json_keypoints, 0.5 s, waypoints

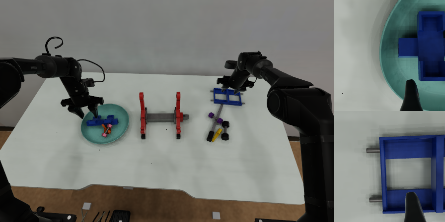R 556 -260 67, 24 0 -97, -8 -100 -2, 46. L 380 316 88, -13 -2 -99, 13 -99 0, 47. Camera 10 -9 658, 58 3 -82, 6 -100 0
{"right": {"points": [527.4, -259.9, 183.6, 559.0, -227.2, 67.7, 553.6, -293.2, 66.5]}, "left": {"points": [395.1, 318.5, 206.9, 384.3, 283.3, 87.9, 375.9, 349.4, 87.8]}}

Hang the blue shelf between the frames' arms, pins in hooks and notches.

{"right": {"points": [529.8, -265.8, 180.7, 562.4, -234.8, 64.5, 557.8, -301.6, 64.7]}, "left": {"points": [394.5, 318.0, 216.3, 385.6, 283.6, 96.9, 377.3, 349.7, 97.1]}}
